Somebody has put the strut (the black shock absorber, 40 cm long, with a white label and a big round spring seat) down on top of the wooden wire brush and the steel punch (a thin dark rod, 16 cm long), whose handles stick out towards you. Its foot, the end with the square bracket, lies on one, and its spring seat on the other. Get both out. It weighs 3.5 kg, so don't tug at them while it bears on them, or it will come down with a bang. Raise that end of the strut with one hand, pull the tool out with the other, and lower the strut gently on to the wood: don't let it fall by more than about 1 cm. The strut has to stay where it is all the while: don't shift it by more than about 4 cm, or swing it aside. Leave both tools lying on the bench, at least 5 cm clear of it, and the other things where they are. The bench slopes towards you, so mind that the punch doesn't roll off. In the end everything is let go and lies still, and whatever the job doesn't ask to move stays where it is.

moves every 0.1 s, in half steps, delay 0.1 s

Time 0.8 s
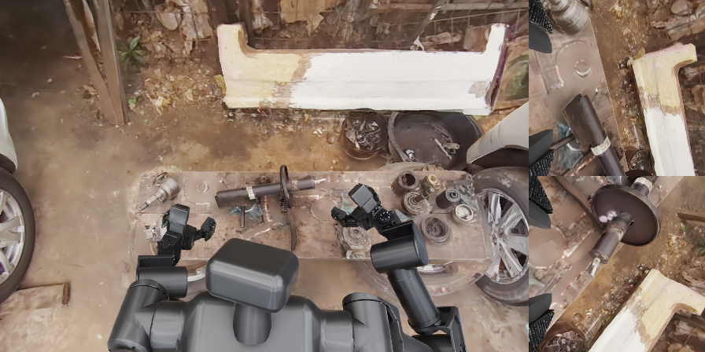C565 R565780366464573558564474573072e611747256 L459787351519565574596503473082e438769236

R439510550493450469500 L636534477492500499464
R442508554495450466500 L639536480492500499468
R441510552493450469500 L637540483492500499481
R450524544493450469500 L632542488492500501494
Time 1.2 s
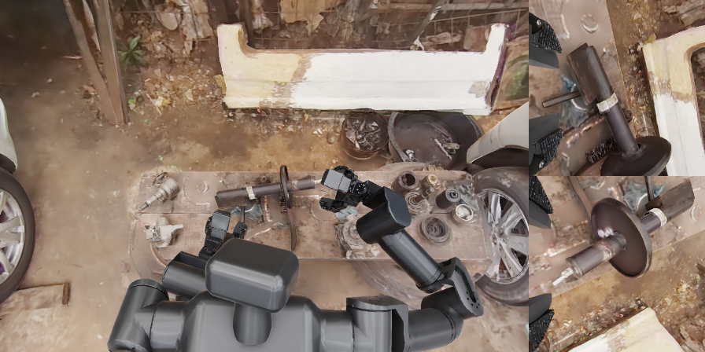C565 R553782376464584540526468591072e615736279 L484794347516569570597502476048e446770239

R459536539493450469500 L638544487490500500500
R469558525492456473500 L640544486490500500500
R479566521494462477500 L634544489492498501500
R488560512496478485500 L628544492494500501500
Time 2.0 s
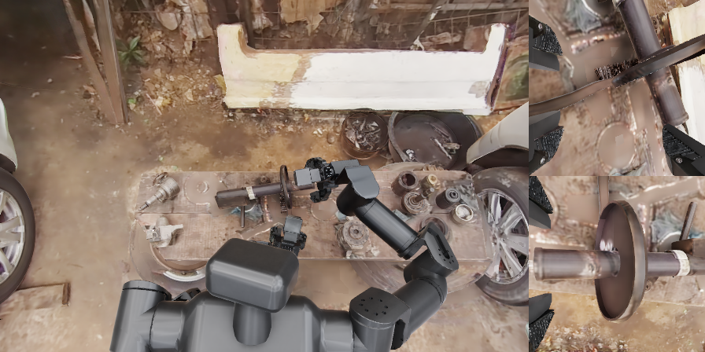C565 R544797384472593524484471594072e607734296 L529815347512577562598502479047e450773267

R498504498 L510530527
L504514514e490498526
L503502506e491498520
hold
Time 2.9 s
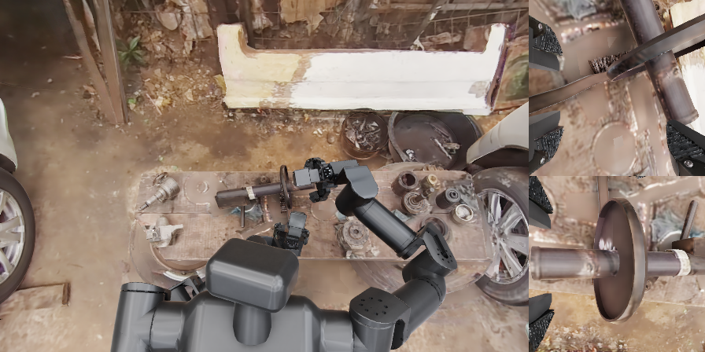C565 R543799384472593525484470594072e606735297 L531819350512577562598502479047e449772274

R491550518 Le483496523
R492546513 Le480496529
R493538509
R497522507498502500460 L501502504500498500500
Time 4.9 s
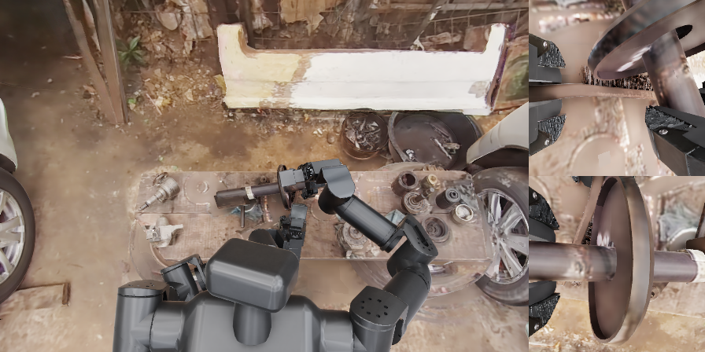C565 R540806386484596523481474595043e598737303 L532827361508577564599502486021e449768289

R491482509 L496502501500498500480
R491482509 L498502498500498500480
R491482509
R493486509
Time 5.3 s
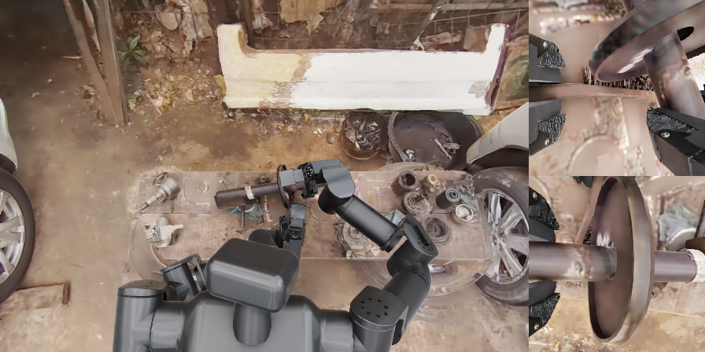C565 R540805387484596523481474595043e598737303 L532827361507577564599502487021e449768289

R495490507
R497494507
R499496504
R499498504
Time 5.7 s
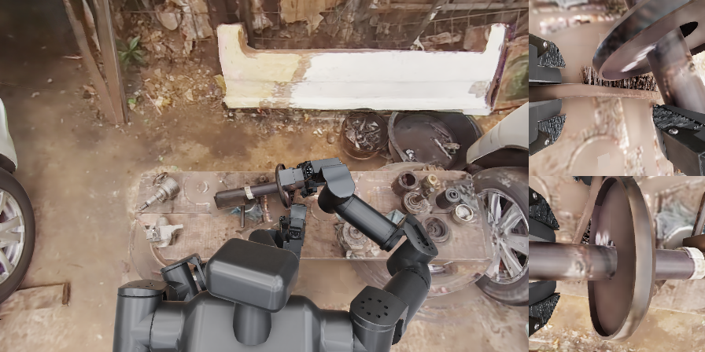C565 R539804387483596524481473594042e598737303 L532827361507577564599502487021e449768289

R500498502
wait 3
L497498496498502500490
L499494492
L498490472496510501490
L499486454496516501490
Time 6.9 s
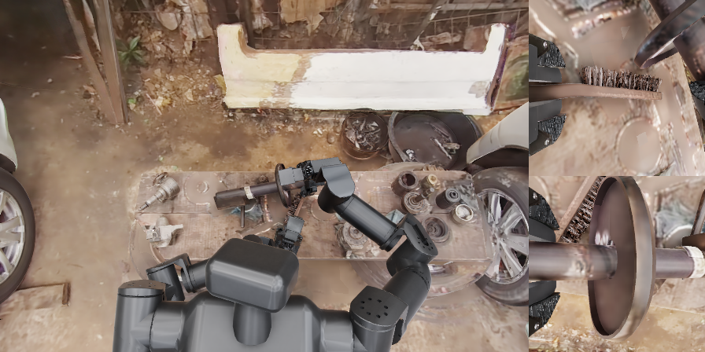C565 R539803388483596524481473594042e598737303 L529827343521581555592503461021e436767290

L494488473500546500490
L494490489500550502490
R502506500500500502490 L492488501502550502490
R504512499501500506490 L494488499502550502490
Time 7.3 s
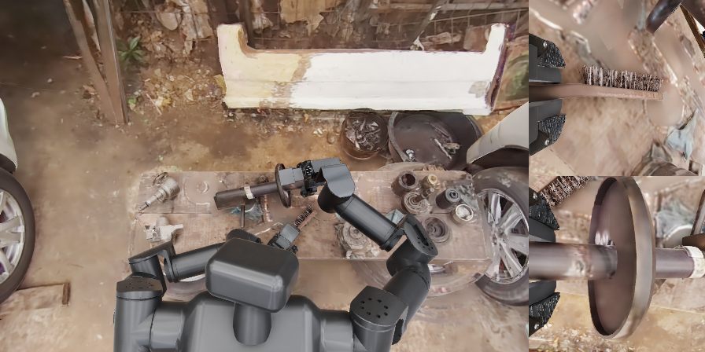C565 R539803388483595524481472594042e599737303 L528827338538582543572503431021e424761297

R508526499498500512490 L492488501502550502490
R514538496497500517490 L494488501502552502490
R514542496497500517490 L492488501504552501490e474456542
R513542494495500517490 L492488499504550501490e478456538
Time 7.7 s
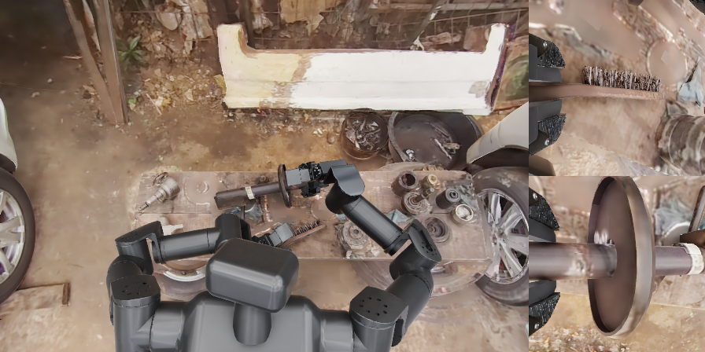C565 R540808389472593525484470594042e600739300 L525826336550583526542504409021e417752308

R511540494495500517490 L491492497502548502490
R509538493497500517490 L492492499502548502490
R507532493496500513490 L496498503504534497490
R505528493496500511490 L499504504503520495490
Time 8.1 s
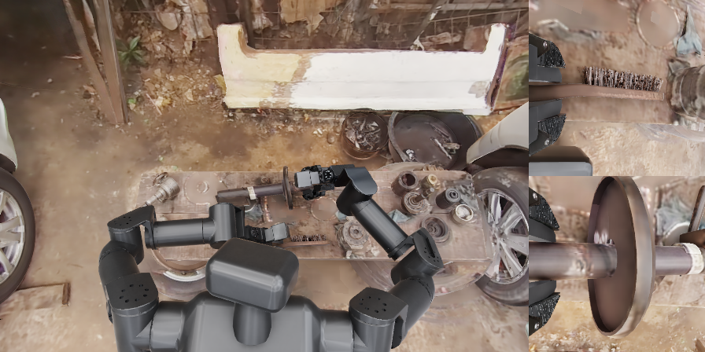C565 R542814389462590523487470595042e601741297 L524826336556583510512504401021e414744314

R503522493497500509490 L502510498501510494490
R503518491497500507490 L504508499503504491490
R501512492 L506504497501502496526
R501512492 L505502491498502498526
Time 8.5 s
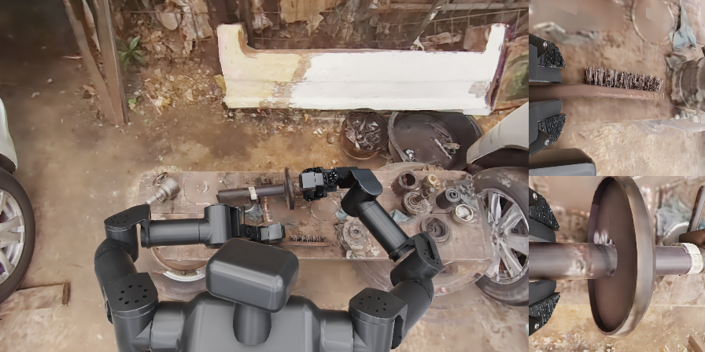C565 R543816389458588523488470595042e601741296 L523828336559581509508505400023e412743314

R501512492498500500530 L507498493500502498523
R501512492498500500530 L507496495500502498510
R501512492496500501528 L505496495
R501518484494500499515 L505496495
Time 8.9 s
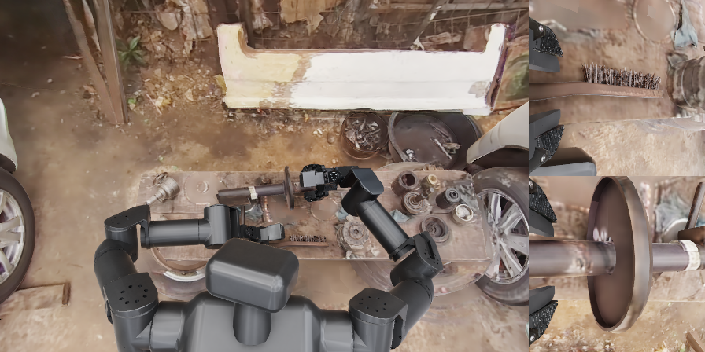C565 R542815390457587524489469594067e601742296 L523828336559580508508505400045e412743314

R502518486496500499505 L506496497
R502512490 L504496499
R501508494 L504498499
R502504498
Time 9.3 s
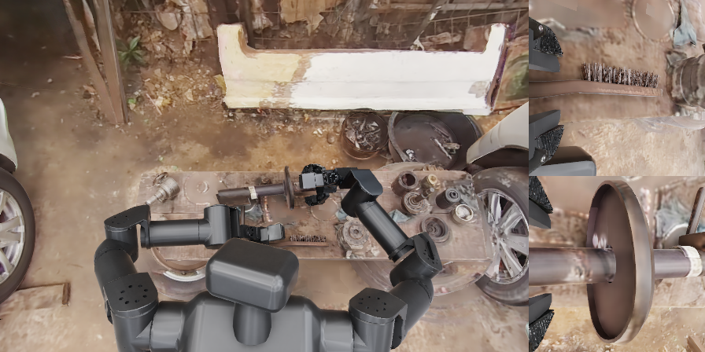C565 R542817388458588522488470595072e601742296 L523828335559580508508504400045e412743314

hold
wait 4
R508486497 L500482498
R513472494 L499464496
R520452487500504502500 L485438504502498502500
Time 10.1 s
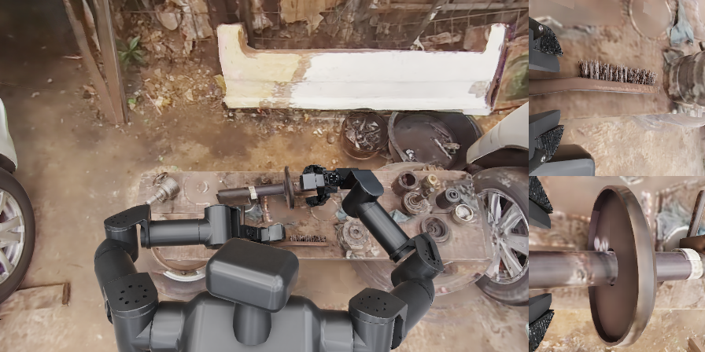C565 R544815387458588522488471595072e604741294 L524825334559580507507504400045e410741314

R523440476501508504500 L467424511505498503500
R517446451500522512500 L435422526507496507538
R505456428497534521500 L409428537508496511538e437456486
R499468405496542525500 L396430545510496513529e432454478
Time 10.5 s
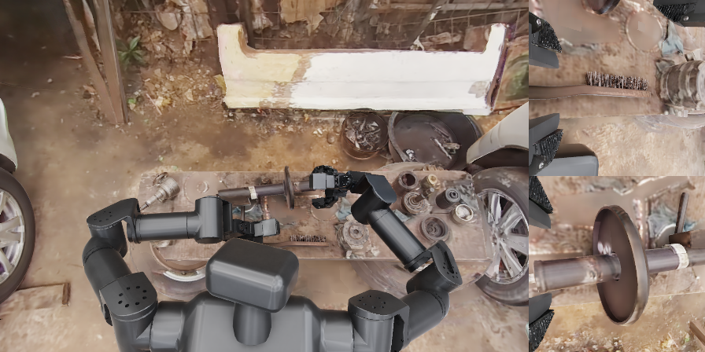C565 R548806380456586527503472596072e611738285 L514812336556582510508507401061e403735314

R496470399496546529500 L396430547510494511513
R478480408496548529464 L393444553510494513500
R462484425496548527464 L390458562510494513500
R429492444494548529469 L392474574510496513500
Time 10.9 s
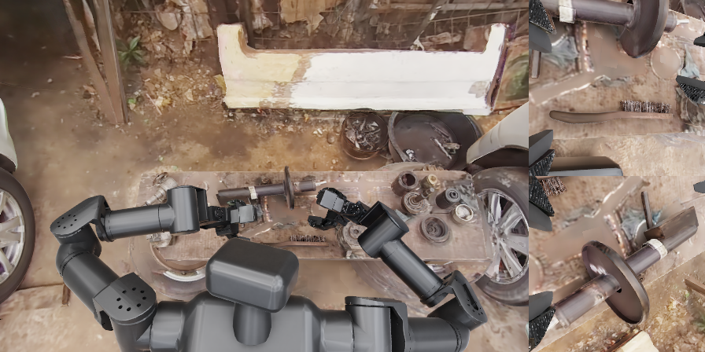C565 R545801361451576543546481586051e615742264 L490799348547586518511514402083e390723309

R409500464496550529484 L393488581510496515500
R396506470496548527495 L396498583510494515500e469478470
R394508472496548527500 L399502581510494513500e475488471
R384514472497546521500 L434530567508494511500
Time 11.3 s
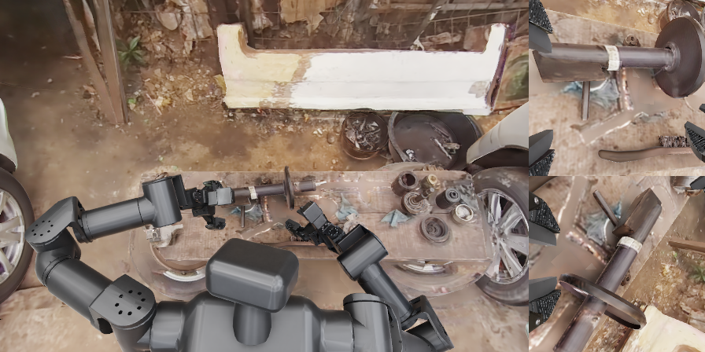C565 R526803355457567560578494563036e595759251 L469797365539589525511523403083e384718305

R382526468498546510500 L464556556508494513500
R371530464497544509500 L501574530504498510500
R366538460495542507500 L517576520
R381548474497540507500 L518556509
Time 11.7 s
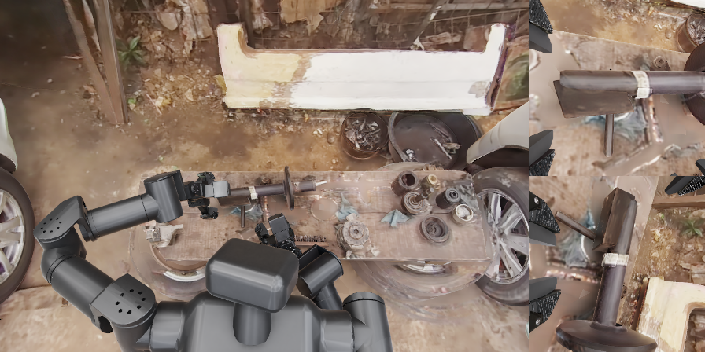C565 R503809351478566572595498531036e565771242 L467809374533590530512528405083e386721307

R395556488497538505500e417502503 L509536505
R434558502496526503500e474508541 L503518504
R468548525500512500500 L500508498
R491526522500506498500 L498504498
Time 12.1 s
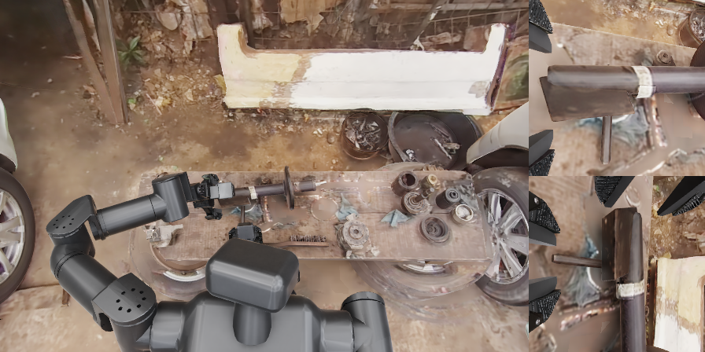C565 R489819351491566574599501511036e550772242 L468813375532590530512527405083e389724309

R495506507e502502516 L500504498
R499496504 L499504496
R501498504 L499504496
hold
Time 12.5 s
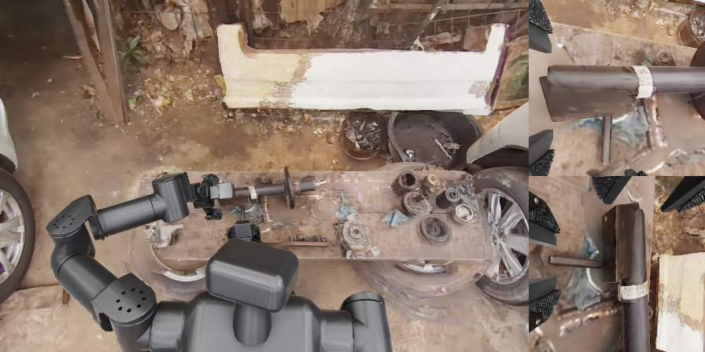C565 R488820352492567574599501511036e550772245 L468814375532590530512527405083e390724309

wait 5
L502504502500498502500
L507508503
Re523504519 L517516503500498498500
Re532504525 L517522507
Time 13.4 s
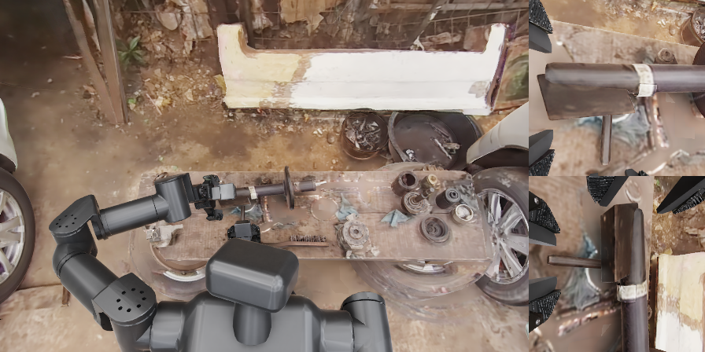C565 R488820351492567574599501510036e551772246 L469816375531590530513528405083e391725310

R501498504 L517522507
L514520510
Re528502526 L510520511
Re538502535 L509520509
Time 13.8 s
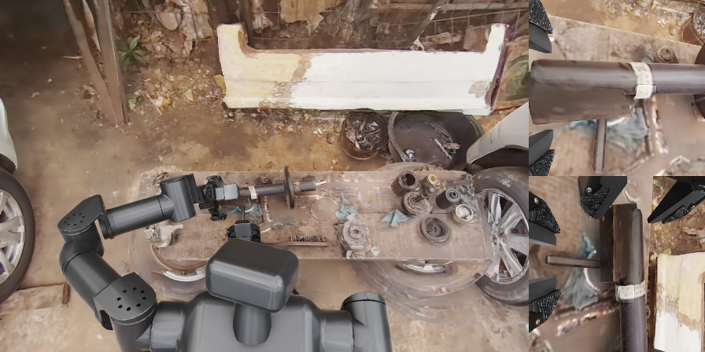C565 R487820351491567574599501510036e554773248 L472820377531590530514527405083e394728311

R505498505 L509518509
L507518509
L505512505502498500460
Re534500533 L505508503502498500460
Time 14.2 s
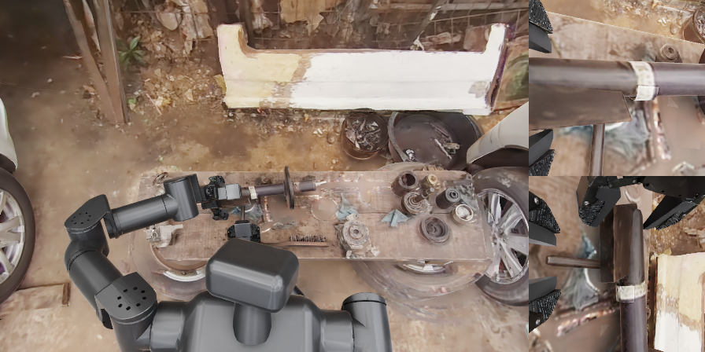C565 R488820352492566574599500511036e557773251 L473823378531590531514528405081e396730312

R502502502e536500537 L504504501500500500460
R503502508 L504500499498502498460
R499512508 L506498499498502500460
R499518516 L504498499500500500460
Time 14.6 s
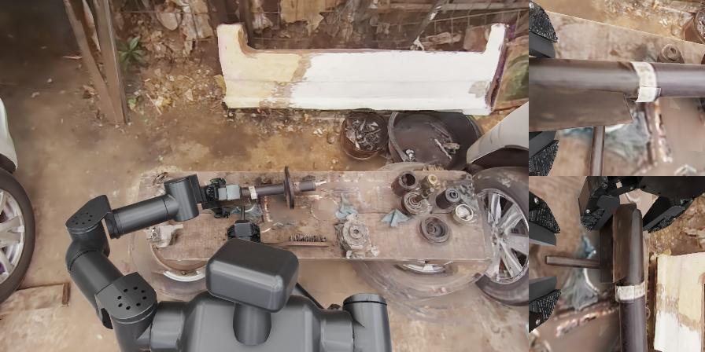C565 R488820353492566574599500511036e560773256 L473824379531590531514528405070e396730312

R500520524e517498544 L506490499501500504490
R502522526502502502500e522496547 L506484501499500506490
R507516519 L509484503
R505516509 L509478507501502504490
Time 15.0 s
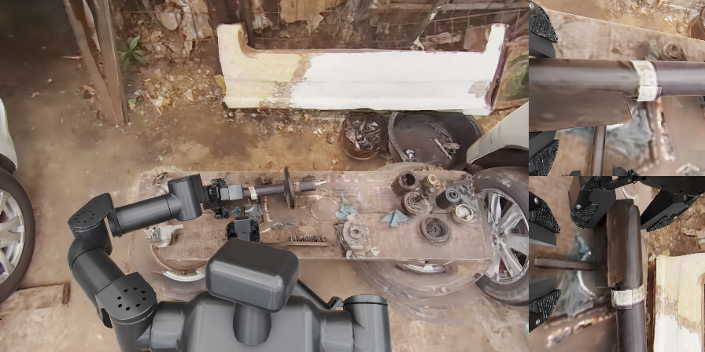C565 R487824357491565575599501511036e561773261 L473824378527591530514527405070e398730314

R504514514 L511472508501502508490
R504514514e514494536 L512470510501502508490
R505508509e518494538 L514472510
R509506507 L514474510502502502490e509500507
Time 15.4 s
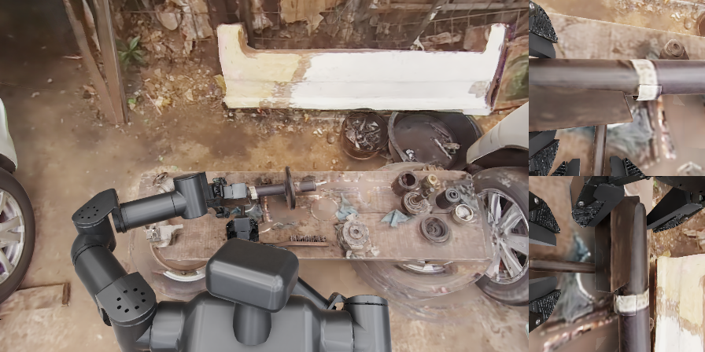C565 R486826360491565575599501511036e561772264 L473821377522593528512526404070e400729316

R509508503 L514474510503502504490
R509508503 L514476510
R508506501e516494528 L514478510502502502490
R506504501498502500464e519492531 L514478510
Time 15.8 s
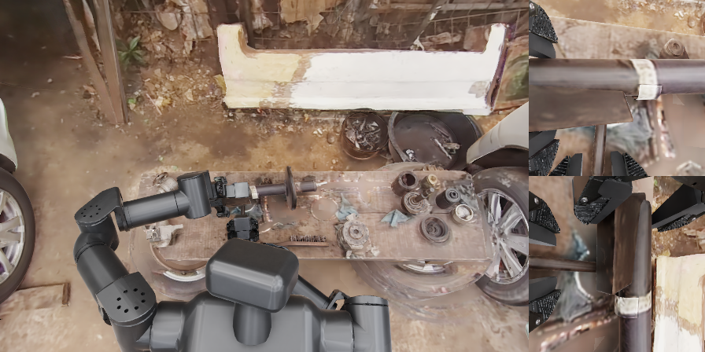C565 R486826360490565575599502511036e563772266 L473819377519594528511526404070e402729317

R512504502498502498464 L514478510504502501490
R512506500498504498473 L512480510
R512506500498504498485 L512484510
R510506500498502498485 L512484510
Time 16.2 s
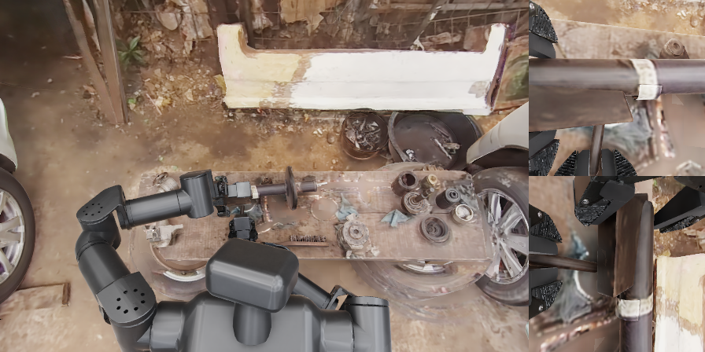C565 R486826360491565575599502511016e564772268 L473818377517594528511527404070e403728318

R508506501500502498485 L512484510
R506504499 L512486510
R506504497 L512488510
R504504497 L510488511
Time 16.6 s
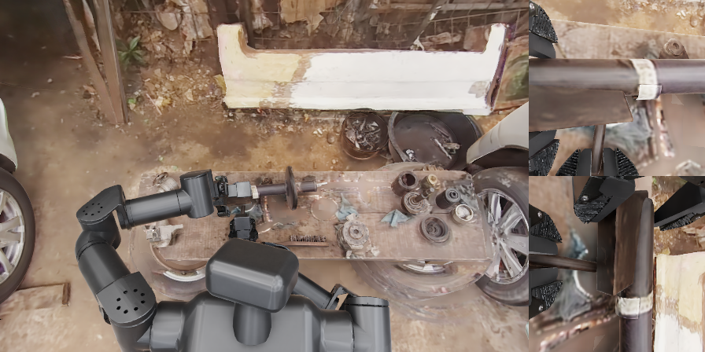C565 R487826360492565575599501510016e564771269 L473818377517594528510527404070e403728318

R504504497 L510488511
R504504497 L507492509
R502504500 L505494507
R502504500 L503494508
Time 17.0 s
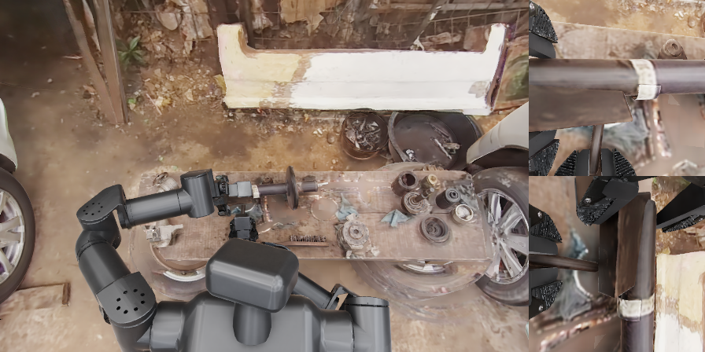C565 R487826360492565575600501510016e564771269 L474817378518594528510527404070e403728318

R502504498 L503496506
R502504498 L501496506
R502504500 L501496506
R502504500 L499498504
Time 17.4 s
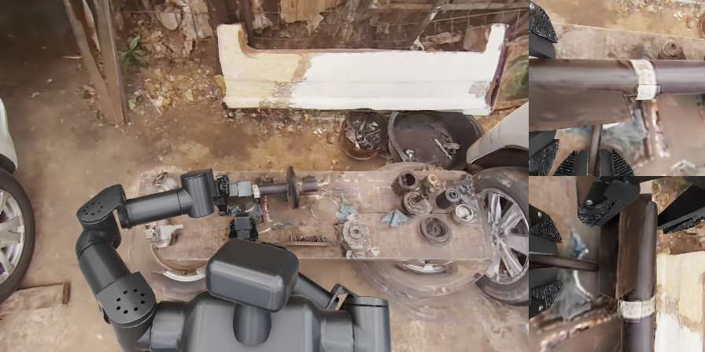C565 R487826360492565575600501510016e565771269 L475817378519594529510527404070e403728318

R502504498 L499498504
R502504498
R502504498
R502504498
R503500495498500498490
R503496491496500499490
R504490473494496499490
R501486457494494501490
R482484450494488501490
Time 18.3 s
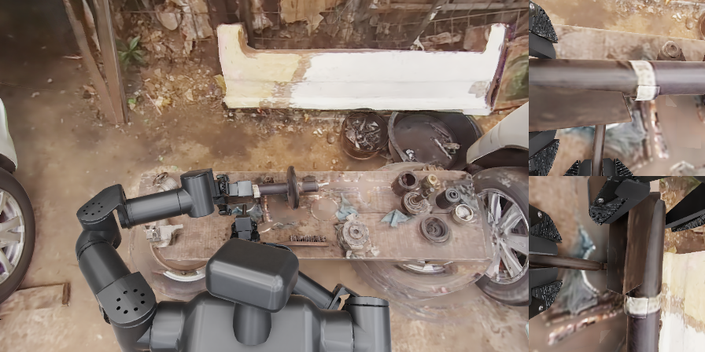C565 R489826355492569572599499511015e567771269 L475817378519594529510527404070e403728318

R466480449496482501490e521496505
R440480465500472502490e508494525
R421482486502464502490
R410482494502464502490 L498504500500500498490
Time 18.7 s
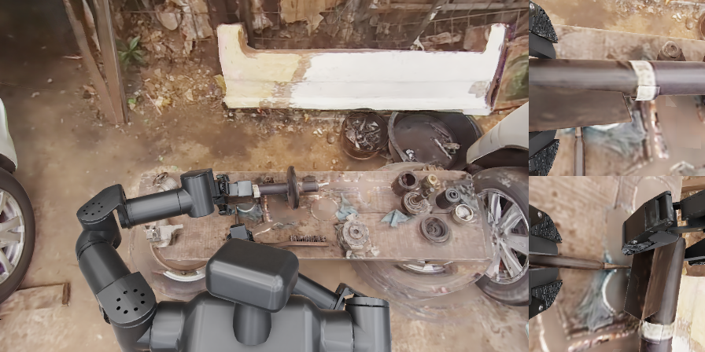C565 R482826347482571568596499527015e569770270 L475817378519594529510528404070e403728318

R408482494502464502490 L498508500499500496490
R410486494502464502490 L493522497500498490490
R416486495502466502490 L491532495500498486490
R441492499507476503490 L489538494500498486490
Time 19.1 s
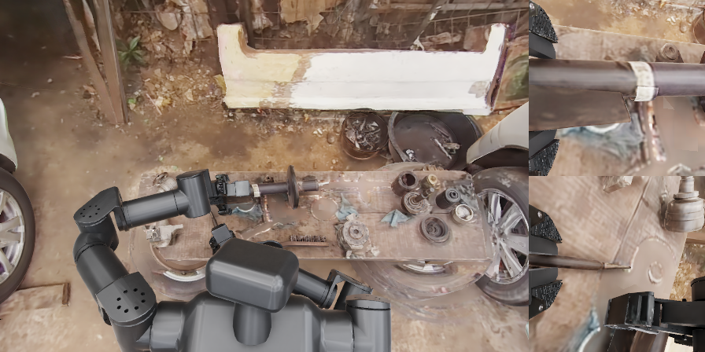C565 R465825344466572561586499550015e565769278 L475819379524592530511528405070e401729316

R462498502511486504490 L489540494500500484490
R480502499509494507490 L491536491500500486490
R488502500507498507490 L491532491500498488490
R492498501505500505521 L491526491499498492490
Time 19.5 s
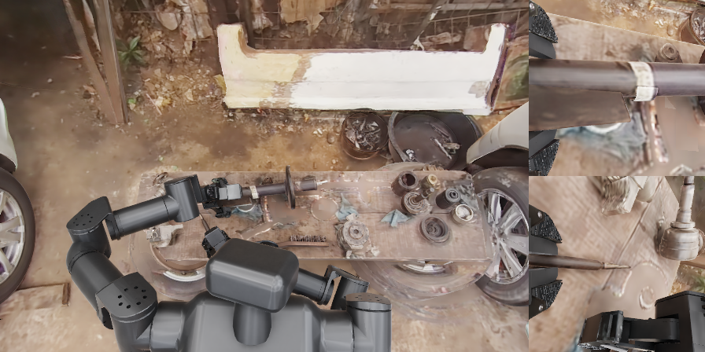C565 R459826345459567562582497557015e564768281 L474825379535588532514528405070e396732311

R493498497501500504521 L493522491499498494490
R493496497500498502518e504494512 L493518493
R490490500500498502508e502494516 L493514491
R492488503 L493510491496500499514
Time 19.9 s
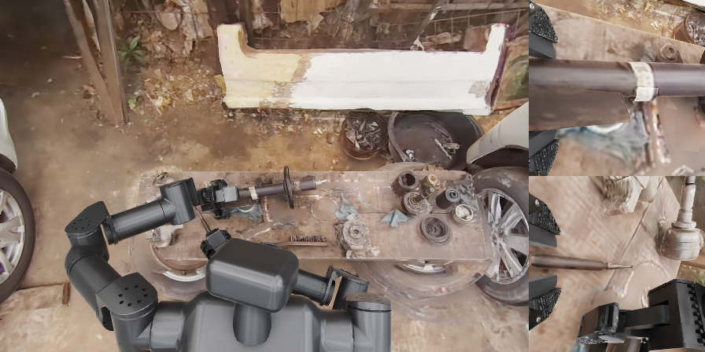C565 R459828344459567561582498558034e565768281 L474827379537587533515529405070e395733309

R492488503 L493510491496500499513
R492492499 L492510489496498501512
R494494499 L490522477492498503507
R494496499 L489526471490500502500
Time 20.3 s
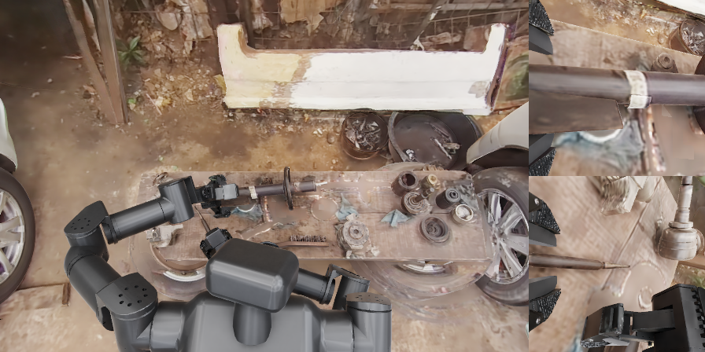C565 R459827344458567562582498558035e565768282 L474825382538586535516531406082e395733309

R496496501 L494522473492500501500
L495518479
L498512486
L499506494
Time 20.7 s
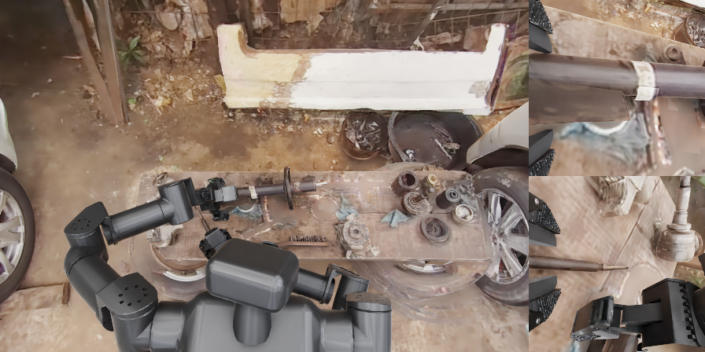C565 R458826344458567562581498558035e565768282 L473827379538587532516528405082e395733308

L499504494
L499504494
L499504494
L499504494
L499504496
L499504496
L499502496
L499502496
L499502496
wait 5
R503488495 L494500501
R505476493 L486500502
R521454493 L468496503
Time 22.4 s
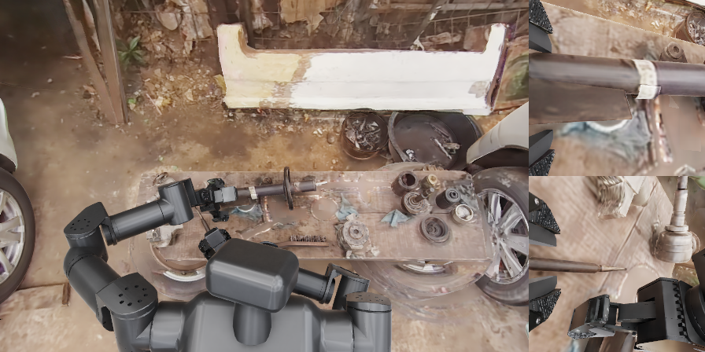C565 R458824343457566561581499558035e566767283 L472828378538587531516527405083e393732308

R535436492 L457492507
R559420501 L453472509
R578414508 L459448512
R575424515 L469412521506500499500
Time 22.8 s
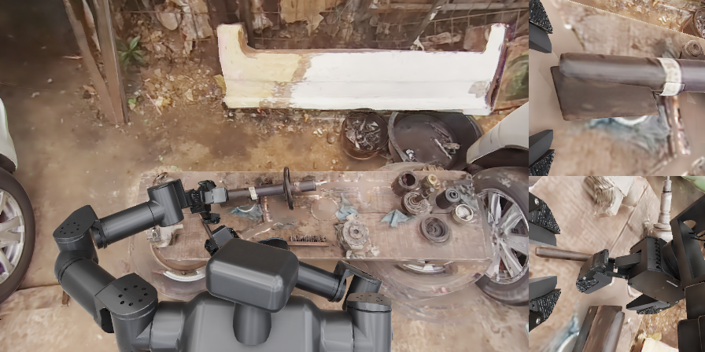C565 R467812342458567561581499558035e573766283 L464827376537588529516525404083e389729305

R559436513 L477388524508500499500
R535466507 L488392526508500499500
R517486507e509500491 L490410524508500499500e482478487
R506500501e500504490 L495444523508500499500e491492491
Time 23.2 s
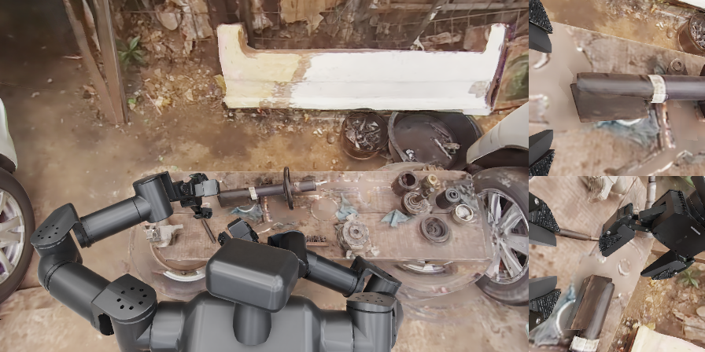C565 R477801344458566562581498558035e582763283 L460809376537588529515525404083e383722302

L497472523508498499500
L500486516
L501486518
L501484518
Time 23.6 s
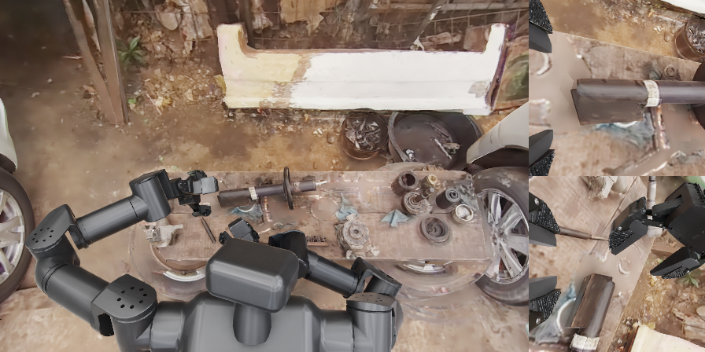C565 R478801344458566562582498558035e582763282 L459807376537588530516526405083e382721301

L501484520
L500488514
L500492510
L501496506
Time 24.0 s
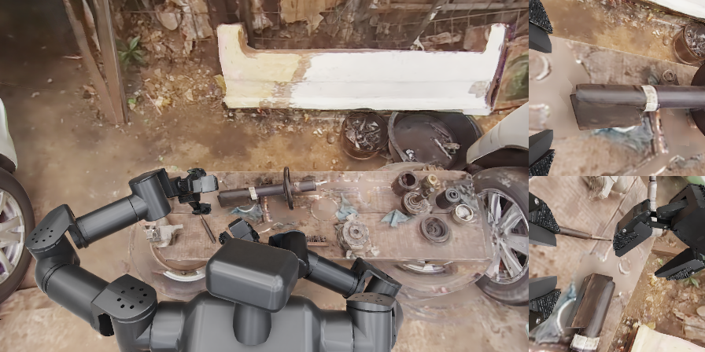C565 R478801344458566562581498558035e582763282 L459806378537587531516527405083e382721301

L501496504
hold
hold
hold
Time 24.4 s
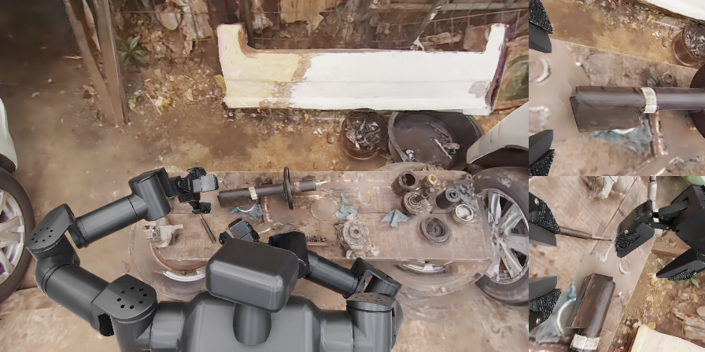C565 R478801344458566562581498558035e582763282 L459805378538587532516528405083e382721301

hold
hold
hold
hold
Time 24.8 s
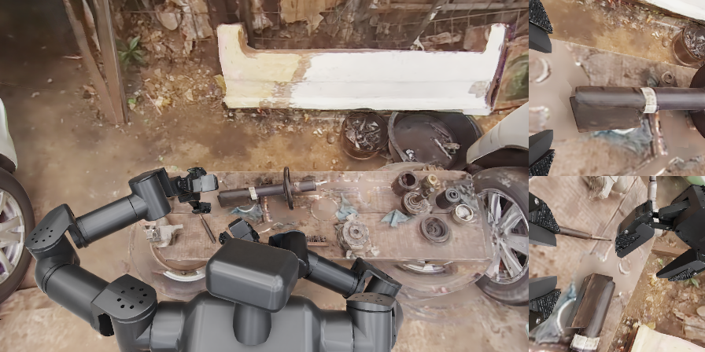C565 R478801344458566562581498558035e582763282 L459805378538587532516528405083e382721301

hold
hold
hold
hold
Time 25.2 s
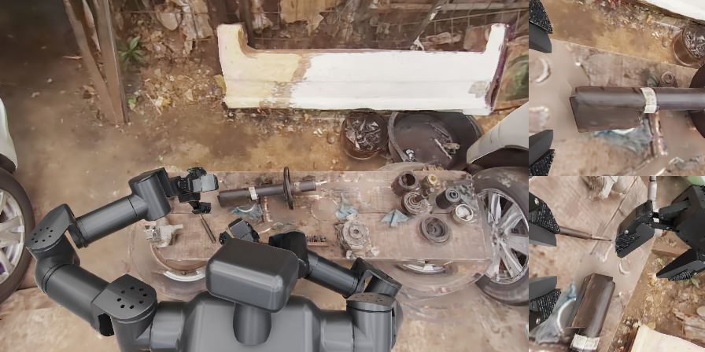C565 R478801344458566562581498558035e582763282 L459805378538587532516528405083e382721301

hold
hold
hold
